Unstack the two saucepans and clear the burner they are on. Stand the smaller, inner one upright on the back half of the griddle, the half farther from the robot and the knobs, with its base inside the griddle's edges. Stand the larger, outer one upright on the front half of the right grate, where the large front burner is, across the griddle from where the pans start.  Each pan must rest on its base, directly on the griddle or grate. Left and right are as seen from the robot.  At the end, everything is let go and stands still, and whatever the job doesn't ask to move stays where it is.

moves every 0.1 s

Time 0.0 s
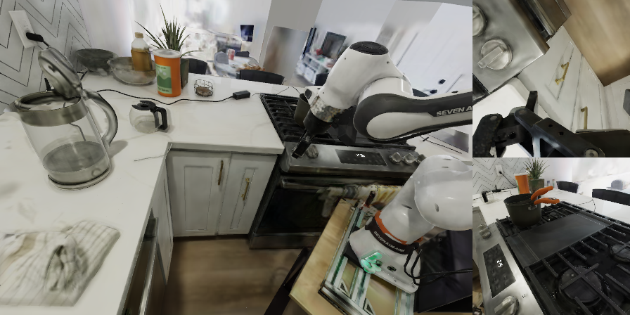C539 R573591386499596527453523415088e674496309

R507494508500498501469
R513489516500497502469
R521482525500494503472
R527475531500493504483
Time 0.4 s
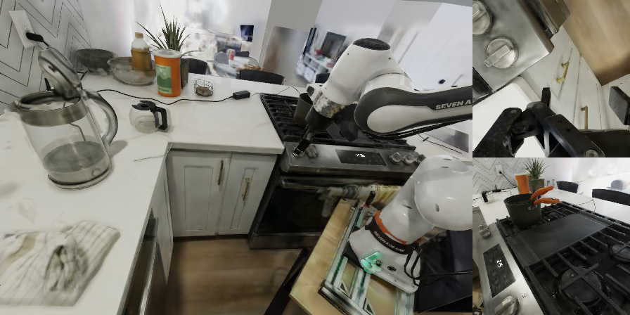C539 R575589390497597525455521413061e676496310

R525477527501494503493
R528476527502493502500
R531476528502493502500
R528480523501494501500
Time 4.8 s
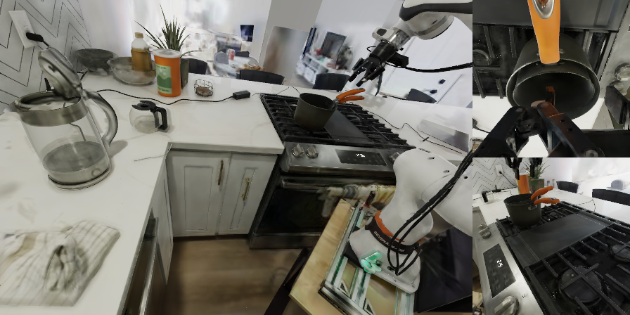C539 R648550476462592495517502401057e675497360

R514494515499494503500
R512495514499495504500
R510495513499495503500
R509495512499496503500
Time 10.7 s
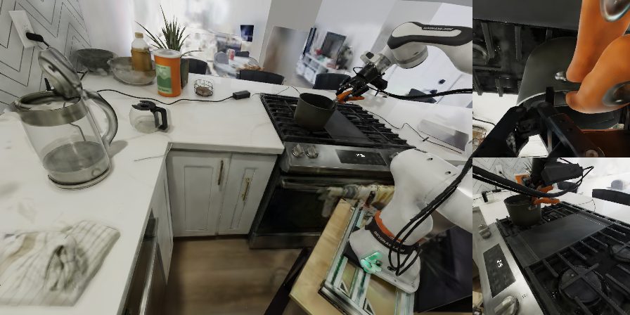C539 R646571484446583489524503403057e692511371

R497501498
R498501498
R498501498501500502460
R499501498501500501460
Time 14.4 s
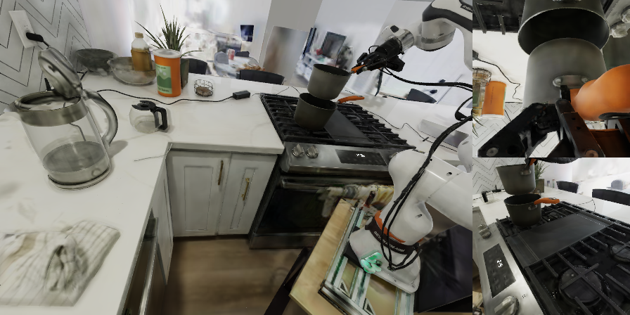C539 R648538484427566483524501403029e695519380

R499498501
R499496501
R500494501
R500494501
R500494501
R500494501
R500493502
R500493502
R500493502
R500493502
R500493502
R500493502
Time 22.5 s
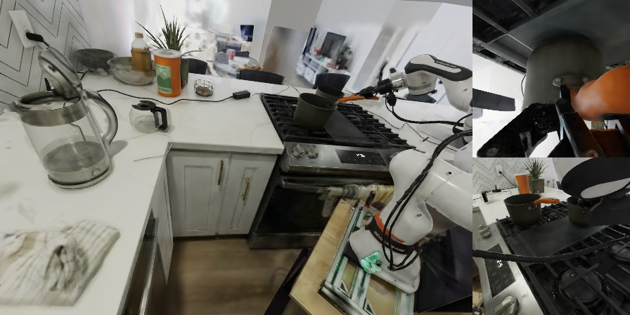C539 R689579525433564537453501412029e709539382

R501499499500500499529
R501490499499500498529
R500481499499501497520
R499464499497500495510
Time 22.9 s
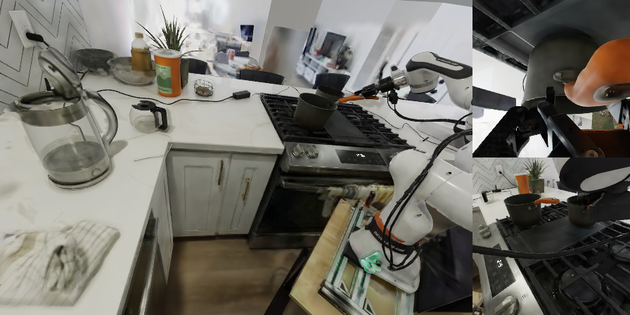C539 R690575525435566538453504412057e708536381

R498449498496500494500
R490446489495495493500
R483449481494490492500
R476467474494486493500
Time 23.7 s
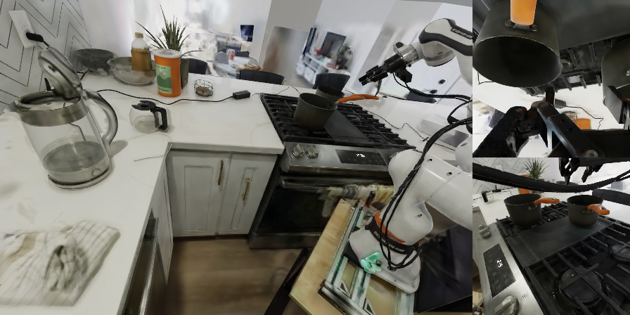C539 R679555511438576519475503403058e700527382

R475501466498479497500
R473500465498479496500
R473500465498479496500
R481501474499484497500
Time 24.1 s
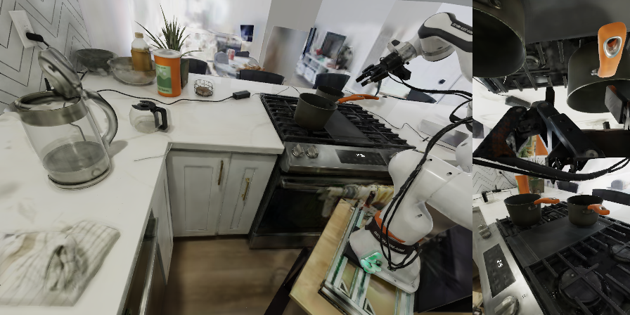C539 R670554500438578503498502400058e699525382

R485502477499486497500
R487502479499487497500
R488502479499488498500
R489502482499490498500
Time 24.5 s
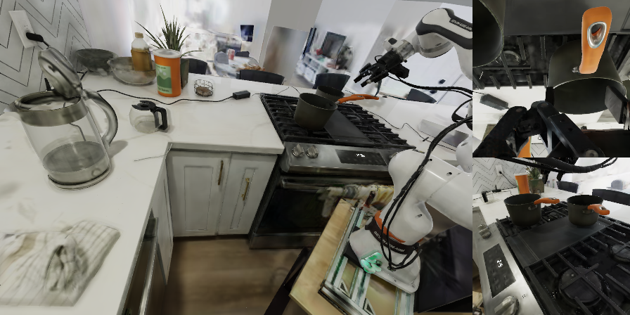C539 R666553495440580495509501400058e698524382

R491502484499491498500
R494502486500492498500
R496501487500493499500
R497501488500494499500
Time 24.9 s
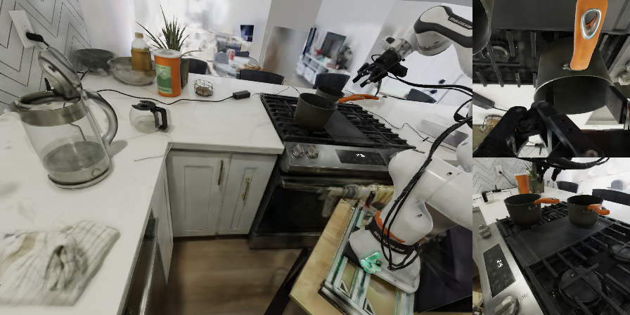C539 R662553491442581491517501402058e697523381

R497501488499494499500
R497502488499494499500
R498502490499495499500
R499502493500497499500
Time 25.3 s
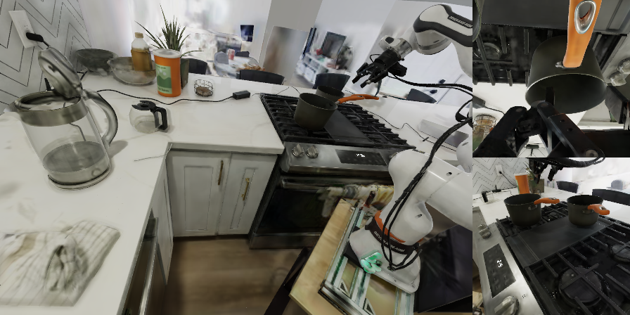C539 R661553489443581488522500402058e697522381

R501501495
R502501496
R503501497
R503501498
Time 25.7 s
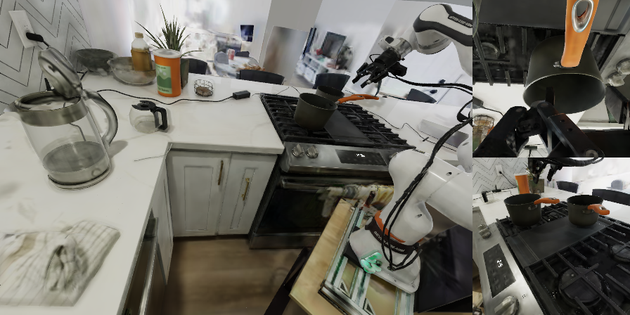C539 R661553488444582487522500402058e697522380

R502502498
R502502499
R502502499
R502501499
R502501499
R502501499
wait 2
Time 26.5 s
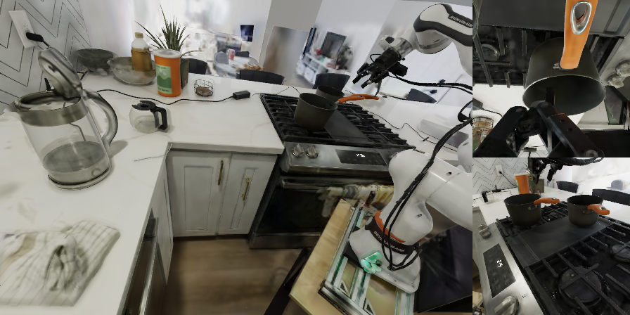C539 R661553488445582488522500403058e697522380

hold
hold
hold
hold
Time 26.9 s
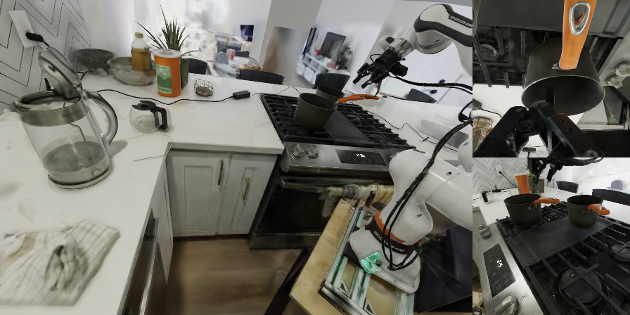C539 R661553488444582487523500403058e698522380

hold
hold
hold
hold
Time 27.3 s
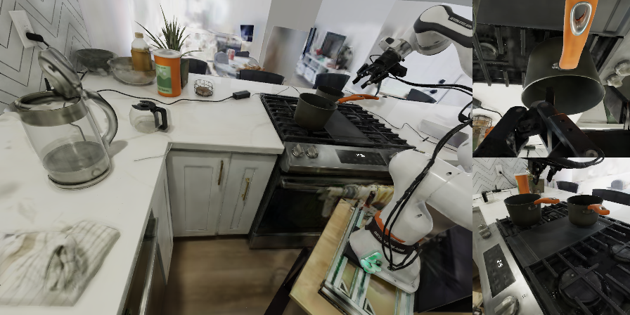C539 R661554488444582487523500403058e698523380

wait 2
R497506500499500502500
R493513499499500504500
R488524497498500507500
R483531497498500509500
R479536497498501511500
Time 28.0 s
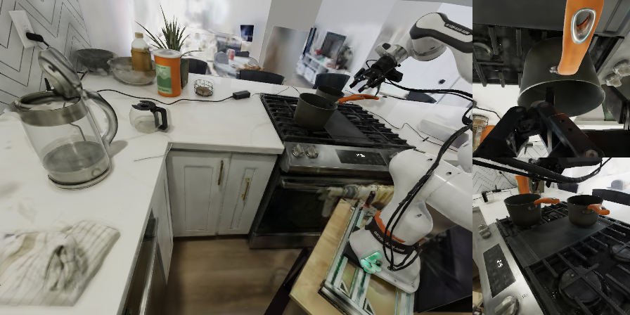C539 R659560487441579484524499403058e701525380

R478535497499501511500
R481525497499501509500
R482520497500501508500
R484516498500502507500
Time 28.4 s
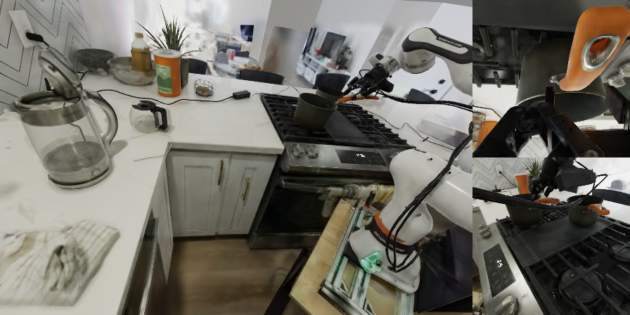C539 R656568486436575482525499403058e705529379

R485514499500502506500
R486513499500502505500
R488509500500502505500
R490508500500502504500
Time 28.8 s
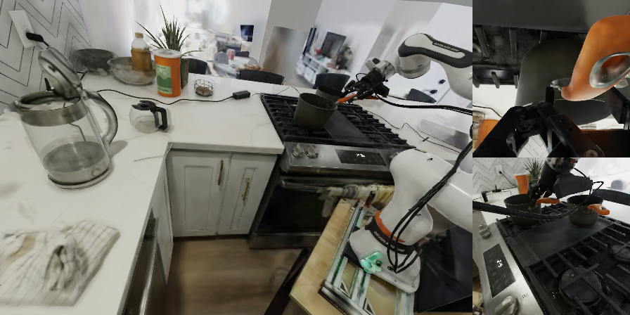C539 R653573485434573482525499403058e707530378

R491508500500502504500
R491508500501502503500
R491509500501502503500
R491510500501502503500
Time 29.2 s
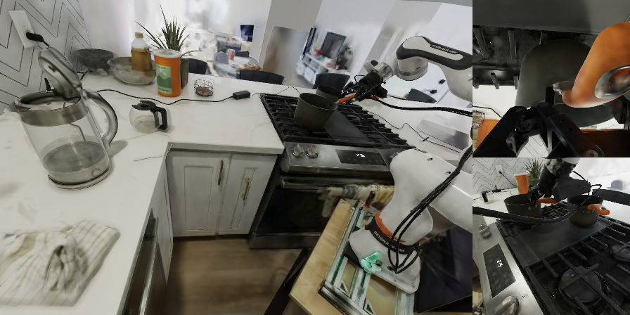C539 R652575485434573482525499403058e707531377

R493507500500502503500
R494505500500502503500
R495503501500502503500
R496502502501502502500
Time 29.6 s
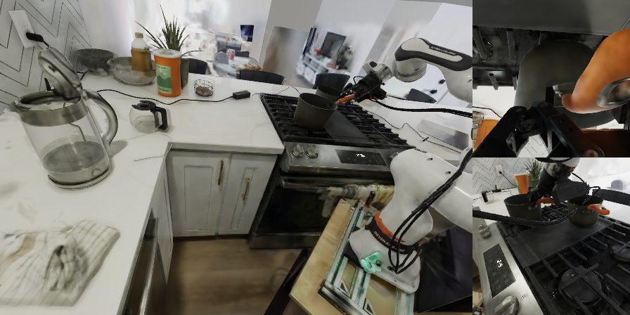C539 R651576484434573482525499403058e708531377

R496502502
R496502502
R496502501
R497502501
R497502501
R497502502
R497503502
R497503502
R497503502
R497503502
R497503502
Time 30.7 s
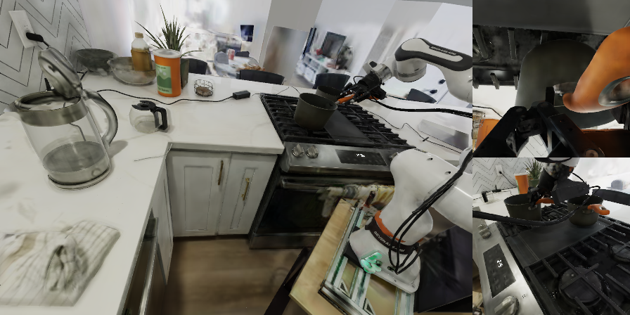C539 R651576485433572483524500403058e708531377

R497502501
R498501500
hold
hold
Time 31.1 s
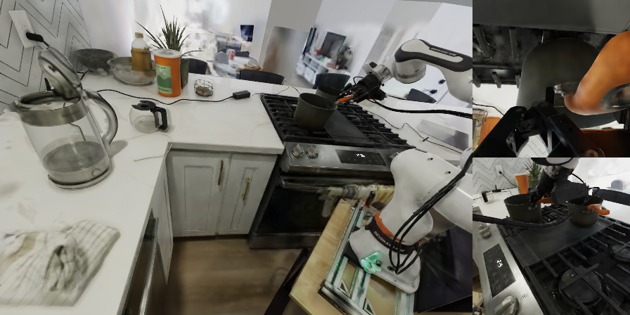C539 R650576485432572484523500403058e709531376

hold
hold
hold
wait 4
R499500501500499500460
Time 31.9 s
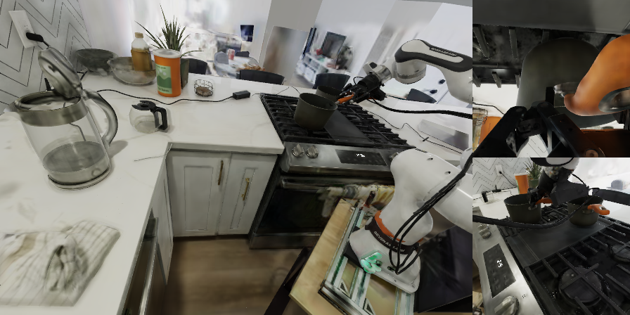C539 R650576485432571484523500403056e709531376

R499500501500500500460
R499500501500500500460
R499500501500500500460
R500500501500500500467
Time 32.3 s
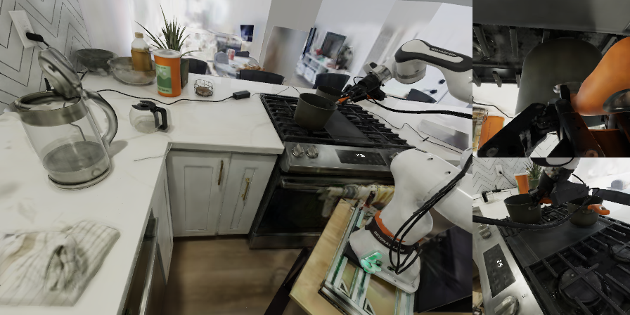C539 R650576485431571484523501403029e709531376

R500500500500500500472
R500500500500500500472
R500500500500500500472
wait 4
R500496500499500501490
R499491500499500502490
R499483500498499504490
R499476500498499506490
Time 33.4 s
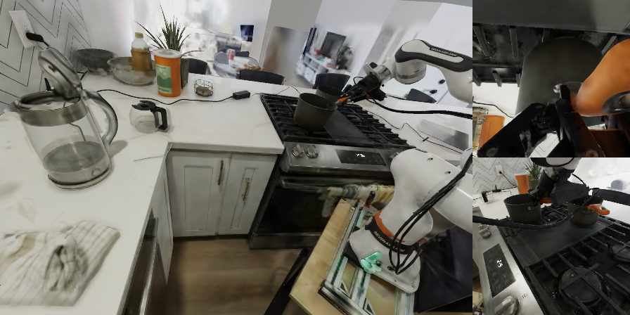C539 R650576485431571484523500403029e709531376

R500466500498499506490
R500458500498499505490
R498453501499499505490
R497451501499500504490
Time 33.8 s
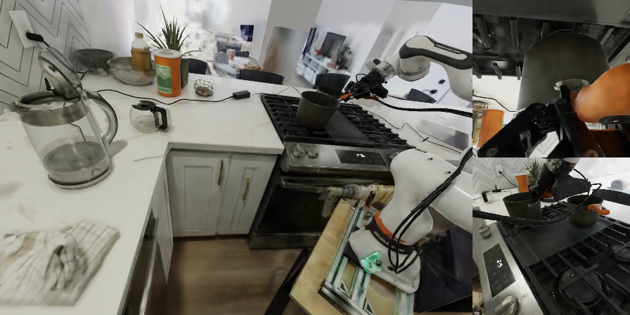C539 R651571485430569484524501403029e708531376

R496454500498500504490
R496459499498500503490
R496471498497500503490
R496480499497501503490
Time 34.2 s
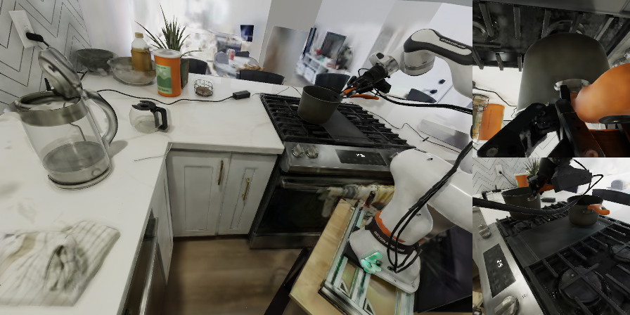C539 R651565485429569484524502403029e707530377

R496486498497501503490
R497489498497501503490
R497492498497501503490
R496494498497500503490
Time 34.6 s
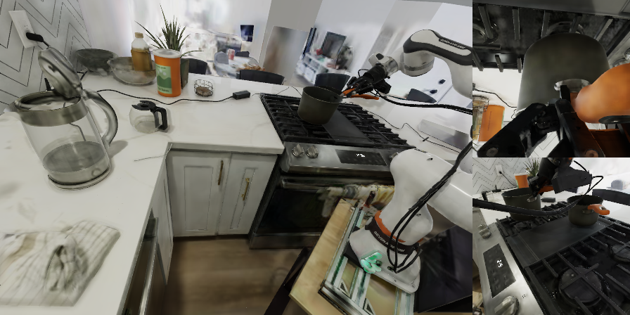C539 R651566485430569483524501403029e707530377

R495493498498500503490
R495490499498500504490
R495488500499500504490
R495487500499501504490
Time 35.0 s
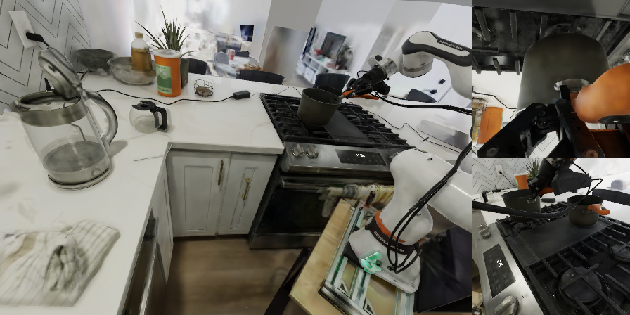C539 R651568485430569483524500403029e707530377

R495486501499501504490
R495486501499501504490
R496486501499501504490
R496486501499501504490
R496486501499501504490
R496486501499501504490
R496486501499501504490
R496486501499501504490
R496487501499501504490
R498490500
R499495499
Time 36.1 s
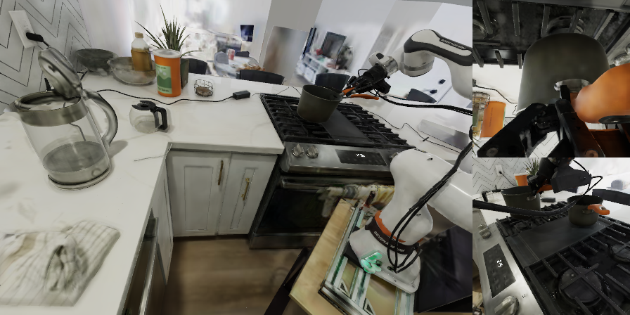C539 R650565485428567483523501403029e707531377

R500498499
R500498498
R500498498
R500497498
R499497498
R499497498
R499498498
R500498498
R500498498
R500498498
R509498494499502500490
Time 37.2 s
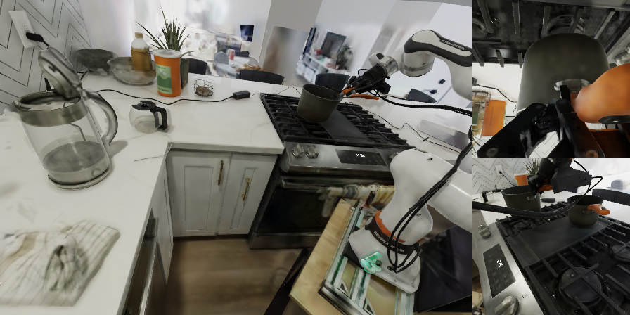C539 R650565485427567483523501403029e708532377

R518498491499504500490
R530499486500508500490
R538500481500510500490
R541501477500512500490
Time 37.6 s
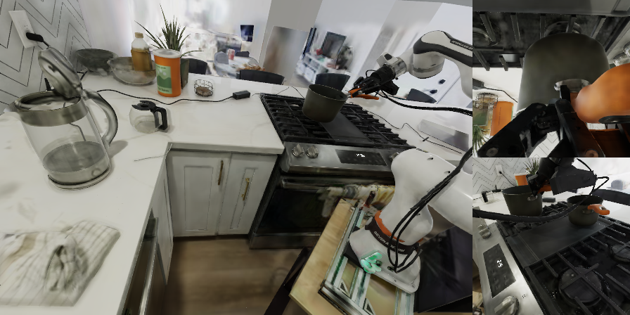C539 R659564483426567488516500401029e711531371

R541503477500514500490
R538504477501514500490
R535505478501514500490
R533506478500514500490
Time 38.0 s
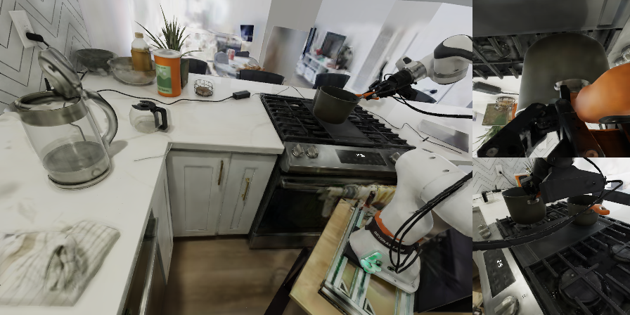C539 R674563477425566499502500400029e717530358

R532506478500514500490
R532506479500515500490
R533506479501515500490
R534506479501515500490
